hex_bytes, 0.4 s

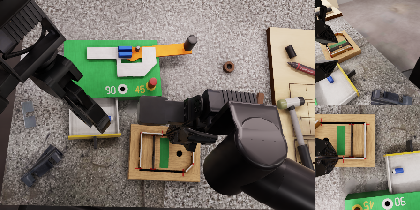R 184 818 140, -11 99 0, 3 0 100, 2. L 16 738 144, 56 71 -43, -56 71 43, 33. Camera 866, 17 96 24, 98 -18 0

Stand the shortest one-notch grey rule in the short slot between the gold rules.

7F67FE8287FC743805FFF800800800800800800AAD
